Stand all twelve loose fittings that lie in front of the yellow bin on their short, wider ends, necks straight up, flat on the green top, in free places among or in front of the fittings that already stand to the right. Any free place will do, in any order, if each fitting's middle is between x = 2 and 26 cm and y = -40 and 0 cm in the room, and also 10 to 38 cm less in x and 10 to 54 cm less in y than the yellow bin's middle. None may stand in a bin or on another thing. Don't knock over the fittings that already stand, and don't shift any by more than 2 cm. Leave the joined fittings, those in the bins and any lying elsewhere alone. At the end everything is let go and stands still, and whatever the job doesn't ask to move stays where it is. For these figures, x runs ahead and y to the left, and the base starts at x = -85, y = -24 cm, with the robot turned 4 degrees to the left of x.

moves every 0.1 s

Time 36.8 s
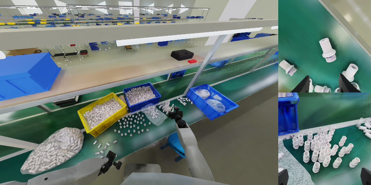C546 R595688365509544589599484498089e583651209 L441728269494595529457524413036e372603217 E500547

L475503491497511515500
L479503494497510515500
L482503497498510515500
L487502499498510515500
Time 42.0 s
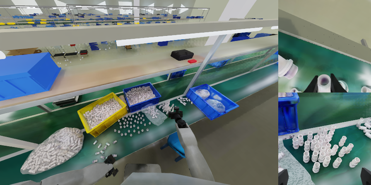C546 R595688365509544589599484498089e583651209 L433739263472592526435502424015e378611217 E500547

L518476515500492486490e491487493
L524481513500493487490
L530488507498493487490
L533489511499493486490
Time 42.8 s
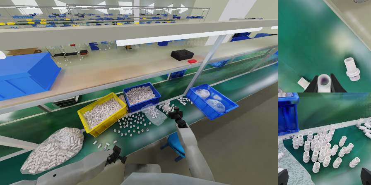C546 R595688365509544589599484498089e583651209 L455727278506597522461523411015e378611215 E500547

L536494515500493485490
L535494515500493485490
L534495514499492486490
L534496514499492486490
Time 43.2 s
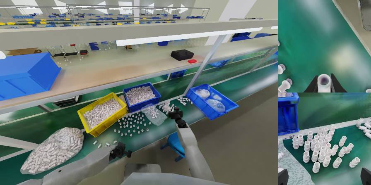C546 R595688365509544589599484498089e583651209 L469725285523594524476529407015e383617215 E500547

L535496515499493486490
L534497515499493486490
L534497517500492486490
L534497517500492486490
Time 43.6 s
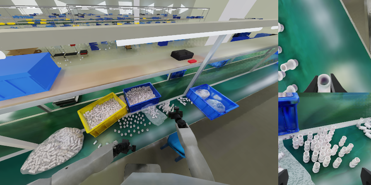C546 R595688365509544589599484498089e583651209 L482724292539588527492532406015e389623214 E500547

L535497515499492486490
L535498516499492485490
L535498517499492485490
L534498517499492486490e522515503
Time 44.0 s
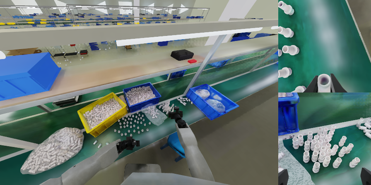C546 R595688365509544589599484498089e583651209 L495723299553579531510530405015e397630214 E500547

L534498517500492486490e523515503
L533498519500493486490
L533498521499493486490
L533498523500492486490
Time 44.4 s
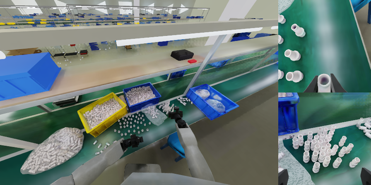C546 R595688365509544589599484498089e583651209 L507724306564568536525526407015e407637214 E500547

L533499523500492486490
L533500522499492486490
L532501523499492485490
L531502524500491485490
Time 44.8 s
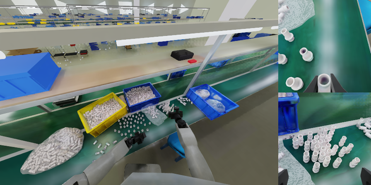C546 R595688365509544589599484498089e583651209 L519725314572555543540519410015e420643216 E500547

L526504521500492486490
L523506518499492486490
L516507515499492486490
L511509513500491486490
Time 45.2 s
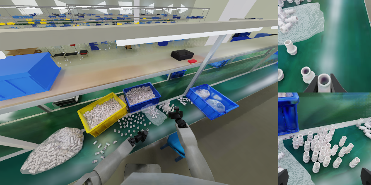C546 R595688365509544589599484498089e583651209 L527727321576540551552509415015e432648217 E500547

L507509508500492486490
L505511504499492486490
L503510501499495492490
L503509499
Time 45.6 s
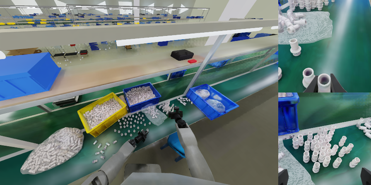C546 R595688365509544589599484498089e583651209 L528731323576528559561500421015e441650217 E500547

L502506500
L500507500
L500506501
L501504502
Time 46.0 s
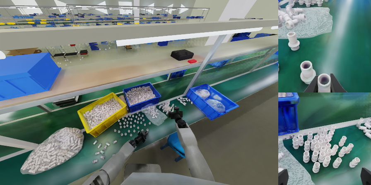C546 R595688365509544589599484498089e583651209 L527735323576529559561500421015e442650218 E500547

L501502501500501500504
hold
L501498501500500500490
L501498501
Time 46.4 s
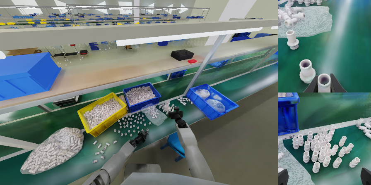C546 R595688365509544589599484498089e583651209 L527735323576529558561500421015e443650219 E500547

L501498501
L501498500
hold
L500498500500500500504
L500499500500500500517
L500499500500500500516
